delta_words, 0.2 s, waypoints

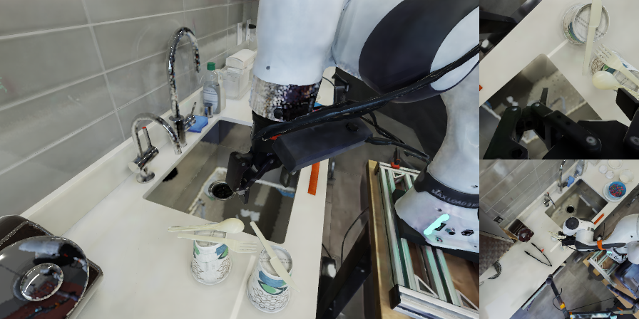R 62 305 303, -1 100 1, -86 0 -51, 88. Camera 500, 3 61 79, 100 -5 0

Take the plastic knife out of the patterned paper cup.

R left 5 down 6 near 23 tipnear 1 cw 3 tipright 1
